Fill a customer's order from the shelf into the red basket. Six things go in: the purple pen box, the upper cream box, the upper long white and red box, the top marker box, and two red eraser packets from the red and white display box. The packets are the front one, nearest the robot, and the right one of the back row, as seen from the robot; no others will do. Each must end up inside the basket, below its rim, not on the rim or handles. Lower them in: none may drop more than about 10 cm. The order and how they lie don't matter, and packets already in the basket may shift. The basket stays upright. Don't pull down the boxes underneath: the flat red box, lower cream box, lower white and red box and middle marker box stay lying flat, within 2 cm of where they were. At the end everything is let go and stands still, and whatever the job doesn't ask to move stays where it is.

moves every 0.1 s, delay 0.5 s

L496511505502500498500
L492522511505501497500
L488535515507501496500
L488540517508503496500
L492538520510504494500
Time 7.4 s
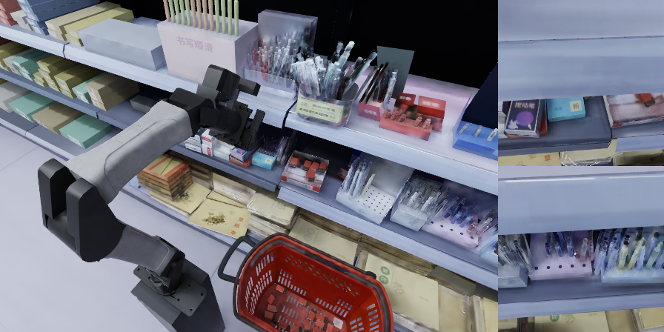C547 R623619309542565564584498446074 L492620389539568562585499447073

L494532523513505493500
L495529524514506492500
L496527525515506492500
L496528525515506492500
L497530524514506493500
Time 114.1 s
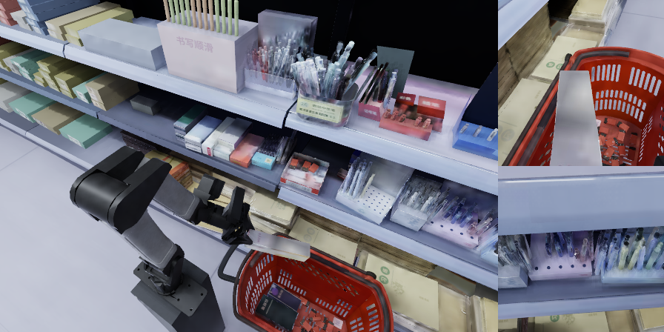C547 R623618309542565564584498446073 L501681349587548489485503401033

L519526501503499505490
L522528502504500504490
L525536497503501506490
L516530494501500506490
L514530494501499506490
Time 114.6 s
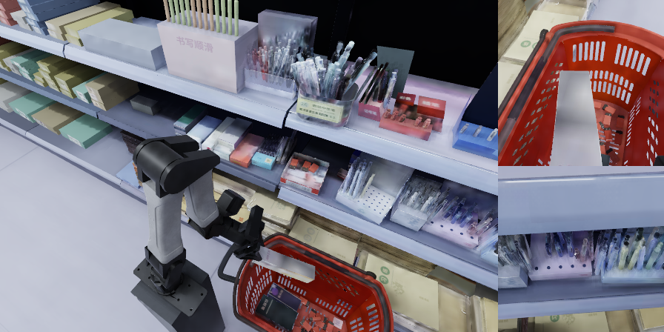C547 R623618309542565564584498446073 L507695343581556482478500402033

L515532495501499505490
L519540494501500506490
L512532492500500506490
L511532492500500506490
L512535492500499506490
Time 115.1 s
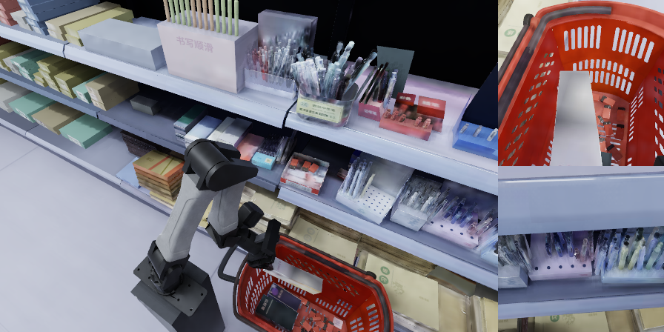C547 R623618309542565564584498446073 L516706341577561480474502404033

L516543490500500507490
L508535489499499507490
L506535489499499507490
L507537490499498506490
L512545490500499506490
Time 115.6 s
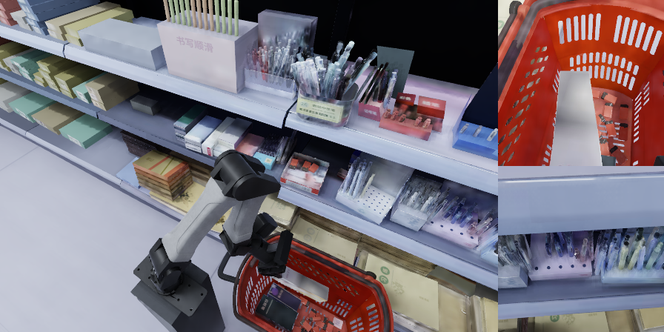C547 R623618309542565564584498446073 L524717339574564479471502404033

L506537490500499506490
L504537489499499506490
L505539490499498506490
L509546489499498506490
L503538489499498506490
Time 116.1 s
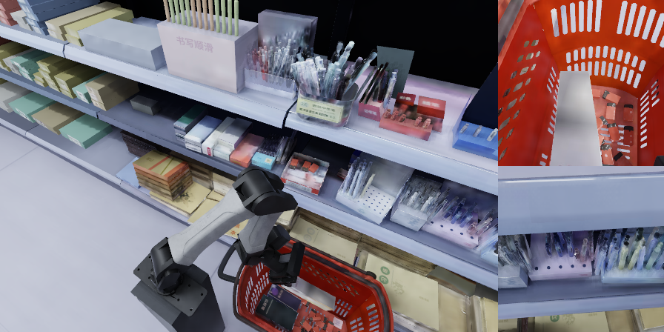C547 R623618309542565564584498446073 L532729336572566478468502405033

L501538489499498506490
L501540490499498507490
L504544490499498506490
L499541489499498507490
L493538489498498508490
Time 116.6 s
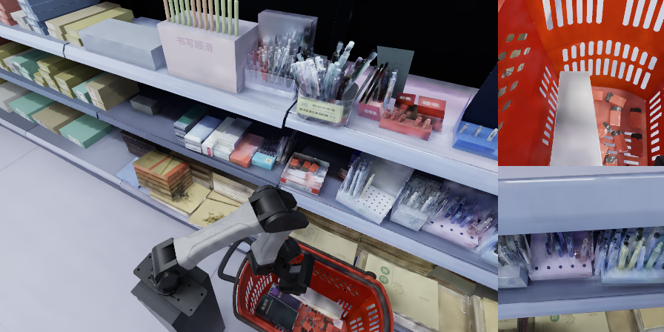C547 R623618309542565564584498446073 L541742333571566477467503406033

L490535490498497509490
L489532491499497509490
L488529492499498509490
L486527492499498509490
L485526493499498508490
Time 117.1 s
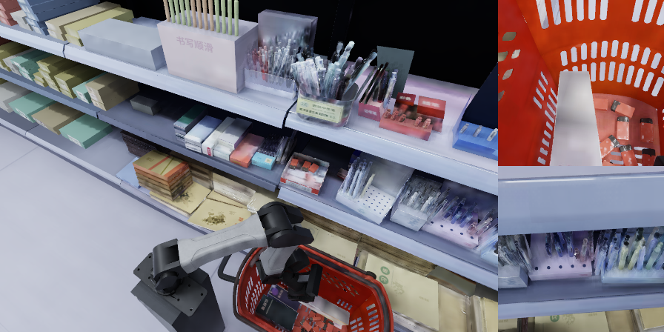C547 R623618309542565564584498446073 L548752331572565477466504406033

L484526493499498508490
L484526492499499508490
L485526493499499509490
L484523493499499508490
L483520494499498508490
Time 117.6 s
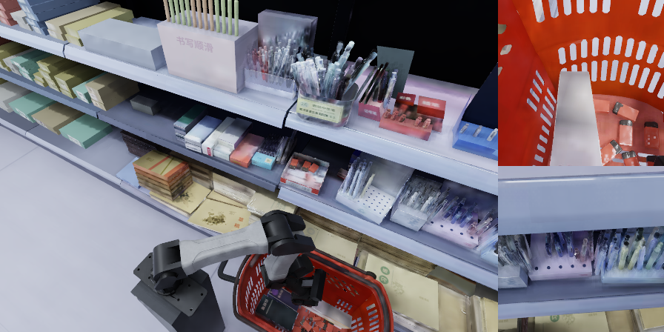C547 R623618309542565564584498446073 L552758330572565477467504406033

L481518494499498508490
L480518494499498508490
L481517494499499508490
L481517495499499508490
L482516495499499507490
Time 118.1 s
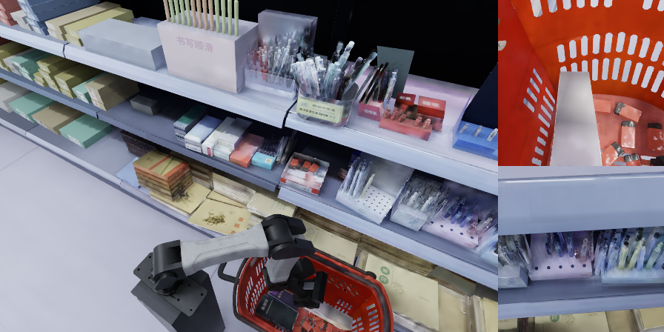C547 R623618309542565564584498446073 L553761329572565477467504406033

L487511497499499505490
L494505499
hold
L504497501
L504497501
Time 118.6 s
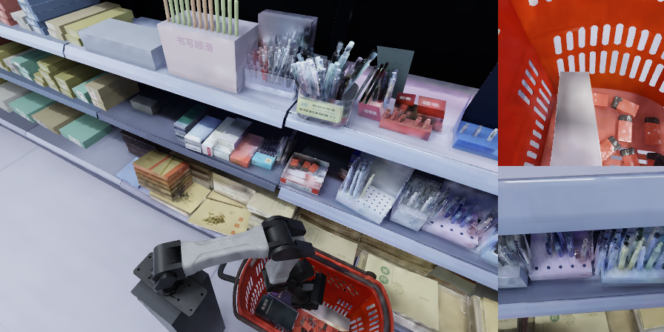C547 R623618309542565564584498446073 L551764328570568478468502405033

L504497501
L504497501
L504497501
L504497501
L504497501
L504497501
L504497501
L504497501500500499524
L503497501500500499524
L503497501500500499518
hold
L498501499
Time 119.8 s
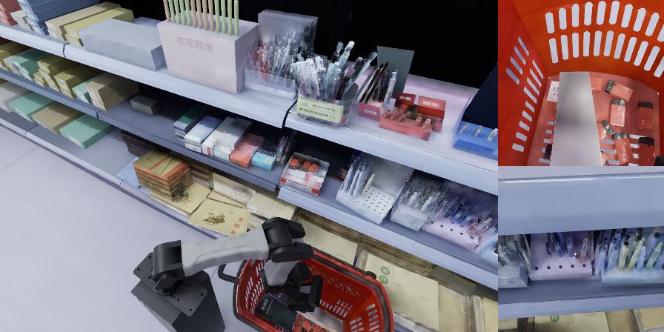C547 R623618309542565564584498446073 L547766328567571478469500405033

L498501499
L498501499
L498501499
L498501499
L498501499
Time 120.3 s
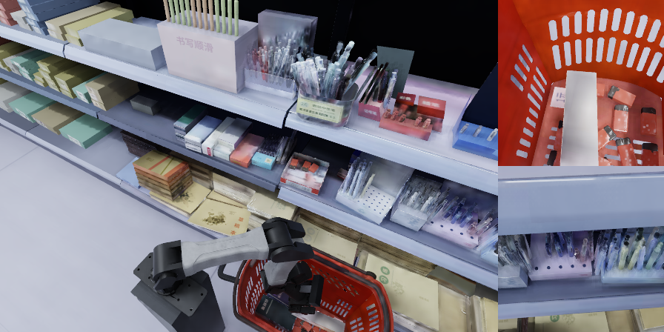C547 R623618309542565564584498446073 L549766328569569478469501405056

L498501499
hold
L494487500
L491474501500500501500
L486454500501500501518
L486441501501501500518
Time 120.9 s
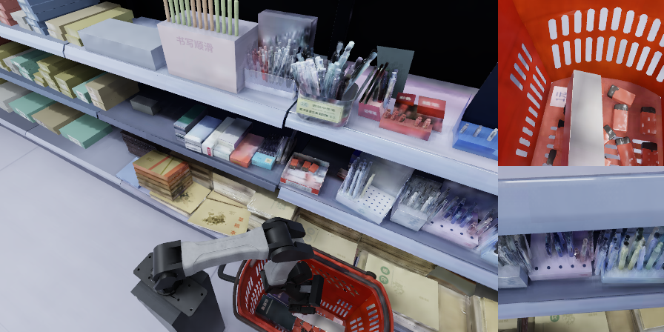C547 R623618309542565564584498446073 L548766328568570478469501405056

L483434504502499498510
L482435507502498497500
L476439512503496497500
L473442515503494497500
L472443520503492496500
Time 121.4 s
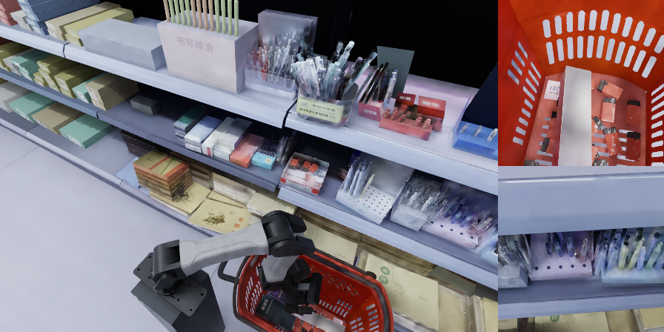C547 R623618309542565564584498446073 L543756327565572477469498405070

L472444524503490495500
L471447530504487494500
L469449533504485494500
L466453536504483493500
L464456538503481493500
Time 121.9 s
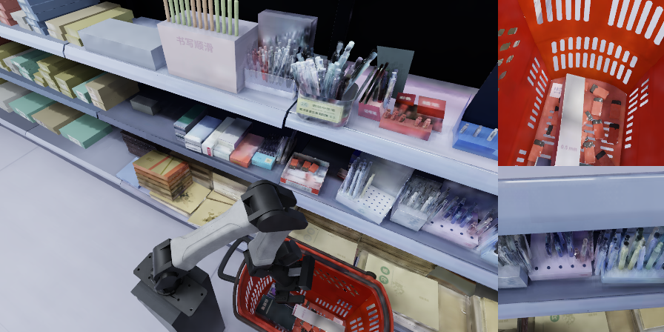C547 R623618309542565564584498446073 L533729328566572480473498404074

L460461540503479493500
L459463540502479493500
L458466539501479494500
L457468538500480494500
L462476531499484495500
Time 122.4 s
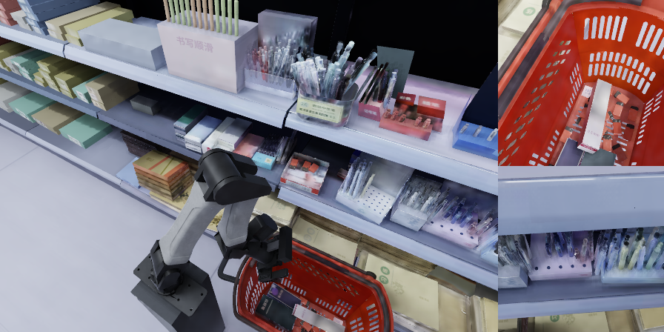C547 R623618309542565564584498446073 L519706340574568496493502400074

L465485523497488497500
L468493516495491499500
L477500505494496501500
L479498509496496500500
L480494515498495498500
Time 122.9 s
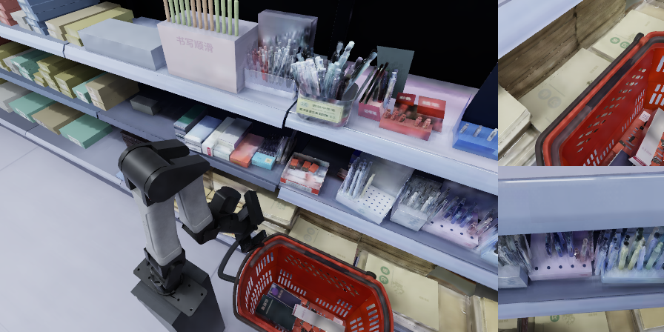C547 R623618309542565564584498446073 L503687361579555527527507404074

L477488525500493496500
L484489521501495497500
L487488522501496497500
L486489523501496496500
L480487530501493495500
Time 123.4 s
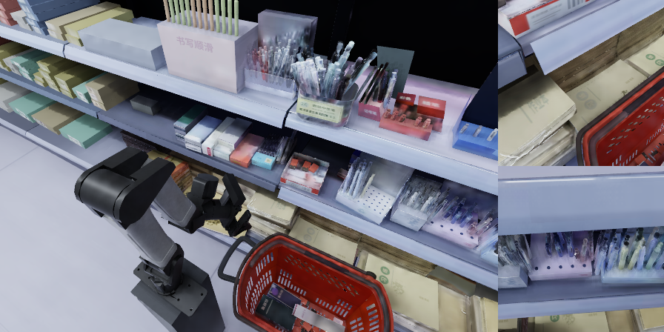C547 R623618309542565564584498446073 L493681370577552538542504409074

L484490524502495496500
L487491524502496496500
L487493525501496495500
L483490533501494494500
L486491528502495496500
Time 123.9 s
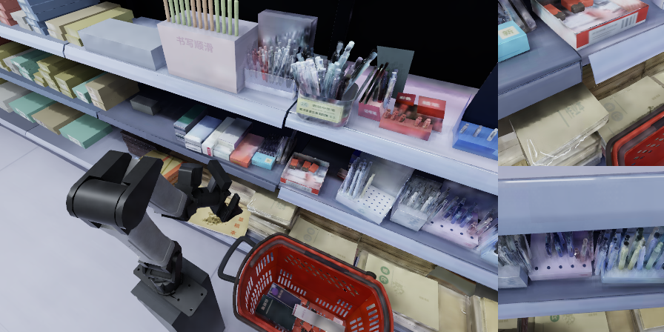C547 R623618309542565564584498446073 L485674381574546548553503415074

L488489530504495495500
L488490532504495494500
L484489539504494493500
L487490533504495495500
L488488534506496494500
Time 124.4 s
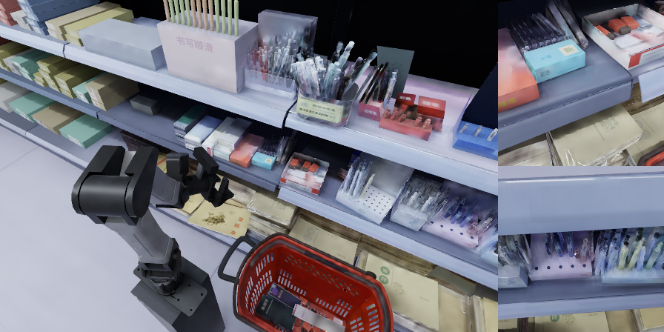C547 R623618309542565564584498446073 L477669392572540557561502421074

L489490535506496494500
L487492537505496493500
L487492534505496495500
L490491529506497495500
L493494524505497496500
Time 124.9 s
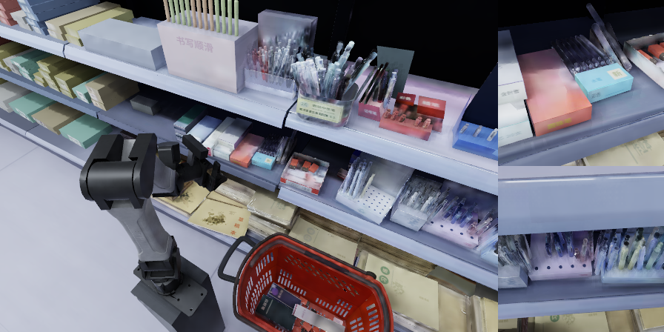C547 R623618309542565564584498446073 L471665404569533564567501426074

L493498521504498496500
L494500518503498497500
L494500516503498498500
L495500514503498498500
L495501514503498498500
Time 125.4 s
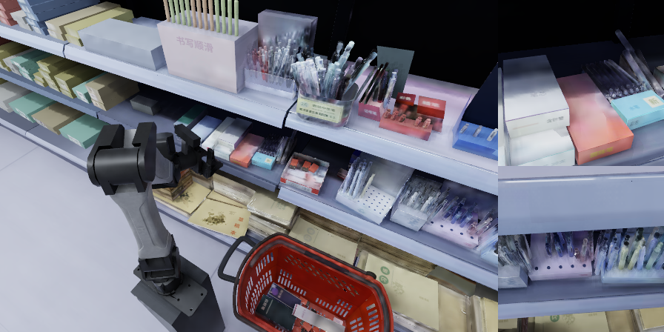C547 R623618309542565564584498446073 L467661415568525569571500430074

L494502514502498498500
L494502514
L495502511
L496503508
L497506505
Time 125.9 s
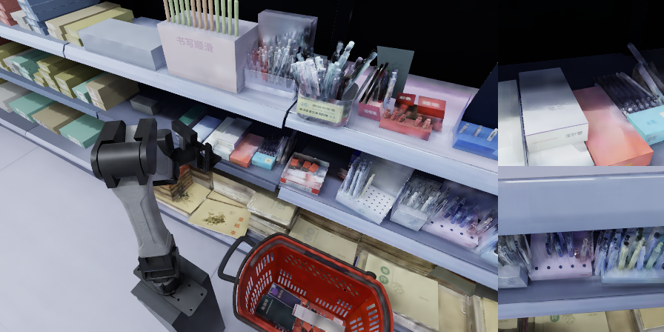C547 R623618309542565564584498446073 L466659420567521571573500431074

L497508504
L497508504
L497508504
L498506503
L499502502
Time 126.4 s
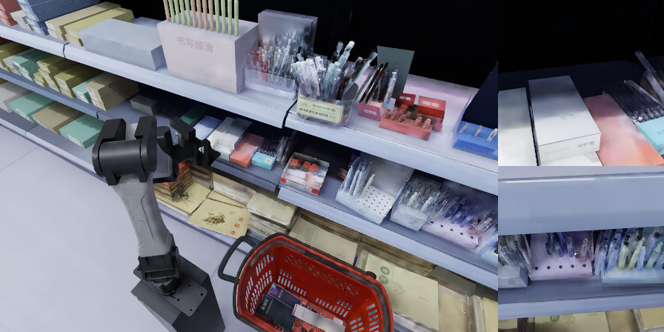C547 R623618309542565564584498446073 L465657423567518572573500432074

L499498502
L499498502
hold
hold
L501502499
